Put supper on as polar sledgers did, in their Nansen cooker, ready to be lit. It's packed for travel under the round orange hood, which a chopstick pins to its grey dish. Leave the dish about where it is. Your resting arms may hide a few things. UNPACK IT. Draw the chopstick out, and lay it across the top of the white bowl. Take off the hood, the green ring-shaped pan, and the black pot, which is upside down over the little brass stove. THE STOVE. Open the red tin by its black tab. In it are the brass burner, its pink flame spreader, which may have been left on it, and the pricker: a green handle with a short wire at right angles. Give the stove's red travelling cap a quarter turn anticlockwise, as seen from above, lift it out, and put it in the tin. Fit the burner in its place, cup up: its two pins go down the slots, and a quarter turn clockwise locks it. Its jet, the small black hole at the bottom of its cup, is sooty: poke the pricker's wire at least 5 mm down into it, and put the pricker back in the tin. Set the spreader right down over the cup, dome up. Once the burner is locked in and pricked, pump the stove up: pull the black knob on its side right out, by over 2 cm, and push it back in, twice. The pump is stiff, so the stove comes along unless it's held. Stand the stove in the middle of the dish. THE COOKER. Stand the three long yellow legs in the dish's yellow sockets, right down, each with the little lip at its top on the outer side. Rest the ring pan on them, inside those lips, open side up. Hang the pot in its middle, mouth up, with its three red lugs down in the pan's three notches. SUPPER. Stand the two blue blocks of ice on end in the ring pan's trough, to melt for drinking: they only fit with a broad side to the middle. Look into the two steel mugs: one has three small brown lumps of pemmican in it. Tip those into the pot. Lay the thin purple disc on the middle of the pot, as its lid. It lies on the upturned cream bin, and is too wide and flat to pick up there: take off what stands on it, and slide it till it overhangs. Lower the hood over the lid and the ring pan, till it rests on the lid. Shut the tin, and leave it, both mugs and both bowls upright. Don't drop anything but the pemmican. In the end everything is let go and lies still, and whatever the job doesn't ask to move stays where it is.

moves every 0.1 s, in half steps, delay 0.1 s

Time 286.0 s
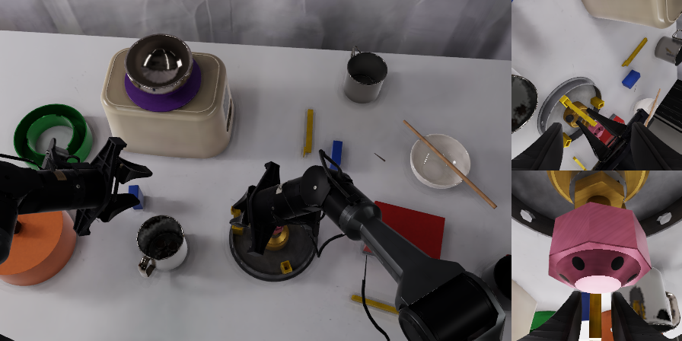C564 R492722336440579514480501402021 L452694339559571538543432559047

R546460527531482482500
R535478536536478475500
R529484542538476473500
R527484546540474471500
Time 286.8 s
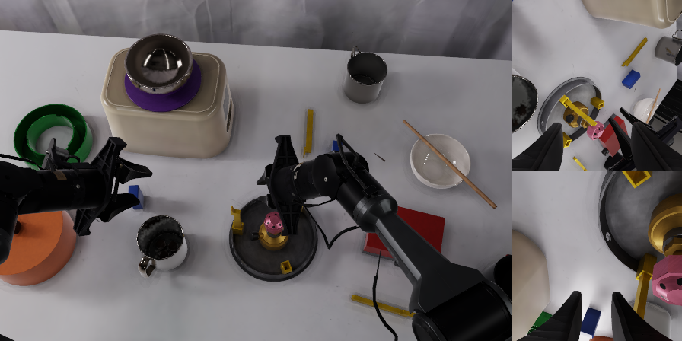C564 R503717347457585530509537407021 L452694339559571538543432559047

R523502549536474465500
R523502549536472465500
R524502551536472465500
R522502553534472464500
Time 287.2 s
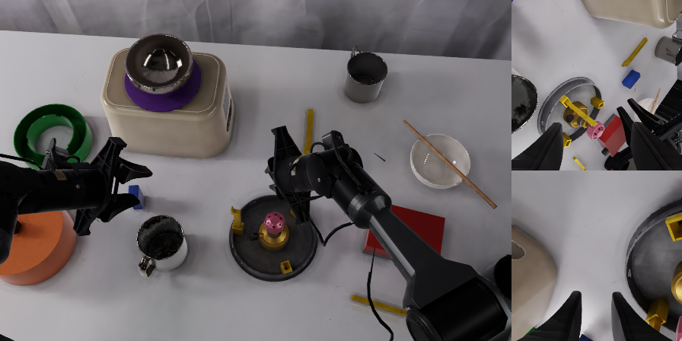C564 R507719354467586538530548418021 L452694339559571538543432559047

R522502553532472464500
R522502553532470464505
R522502553531470462505
R522500553529470462500
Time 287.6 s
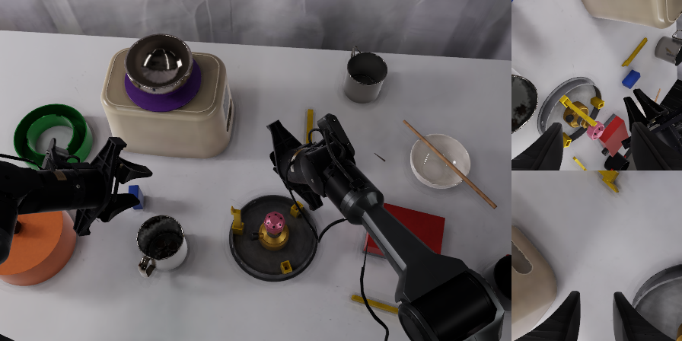C564 R512721361477585547551551431025 L452694339559571538543432559047

R522500553529470462500
R520500553527470462500
R520502553527470460500
R520502553527470460500
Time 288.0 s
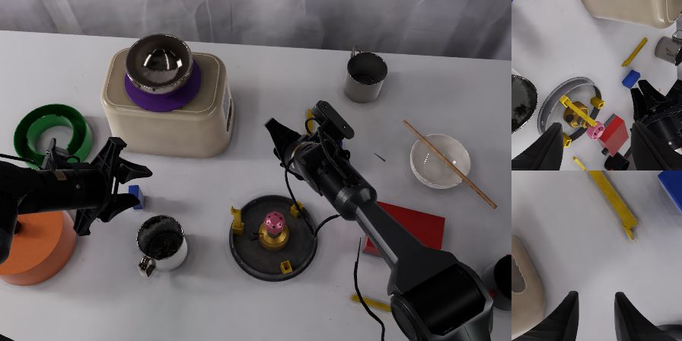C564 R516722368486583554571547447025 L452694339559571538543432559047

R520504553525470460500
R520504553523468458500
R520504553523468458500
R522506555521470458500
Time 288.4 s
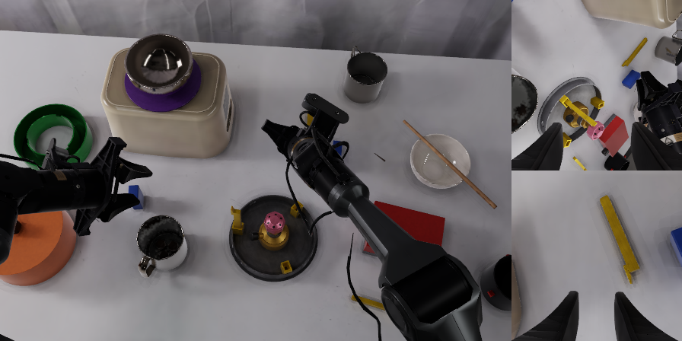C564 R520725375494579561587534464025 L452694339559571538543432559047

R524506556521470458500
R526508554519472461500
R523506547518476465500
R519502541514480471500
